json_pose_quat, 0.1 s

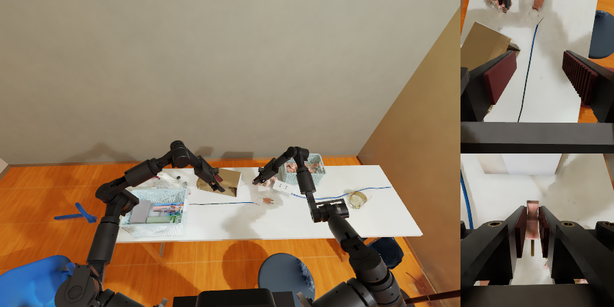R 672 -182 85, 13 42 -90, 96 -28 1, 14. L 529 33 274, 6 -46 -88, -99 -17 2, 56. Camera -77 13 1198, 67 -3 -75, -4 -100 0
{"right": {"position": [0.672, -0.182, 0.085], "rotation": [0.132, -0.778, -0.587, -0.181], "gripper": 0.014}, "left": {"position": [0.529, 0.033, 0.274], "rotation": [0.161, 0.743, -0.625, 0.178], "gripper": 0.056}}

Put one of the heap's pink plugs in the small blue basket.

{"right": {"position": [0.670, -0.181, 0.090], "rotation": [0.133, -0.777, -0.588, -0.179], "gripper": 0.009}, "left": {"position": [0.530, 0.034, 0.272], "rotation": [0.164, 0.740, -0.627, 0.179], "gripper": 0.058}}
